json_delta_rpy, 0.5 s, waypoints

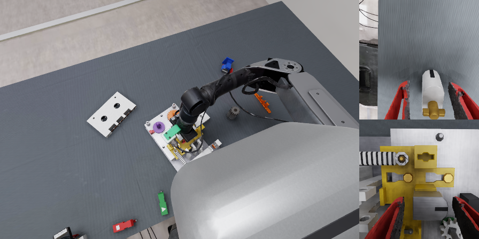R 352 -5 98, -6 25 -97, 97 25 0, 45. L 159 479 21, -1 0 -100, 99 13 -1, 36. Camera 169 76 773, 34 -15 -93, -40 -91 0

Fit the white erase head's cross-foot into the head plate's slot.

{"right": {"position": {"x": -0.1, "y": 0.1, "z": 0.0}, "grip": 0.47}, "left": {"position": {"x": 1.2, "y": -3.5, "z": -4.2}, "rotation": {"roll": -0.2, "pitch": 0.0, "yaw": -0.3}, "grip": 0.00}}
